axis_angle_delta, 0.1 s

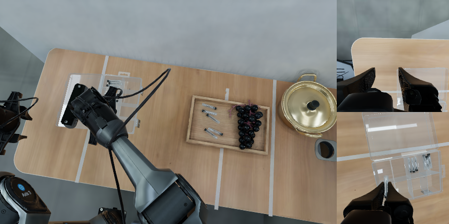R 296 222 84, 10 13 -99, 99 -13 8, 8. L 224 446 106, 3 3 -100, 100 6 3, 49. Camera 165 8 750, 27 5 -96, 18 -98 0

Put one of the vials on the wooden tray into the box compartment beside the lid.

right position: -0.1 0.9 -0.6; rotation: -0.20 -0.14 0.97 4.5; gripper: 0.1
left position: 0.0 0.0 0.0; gripper: 5.0
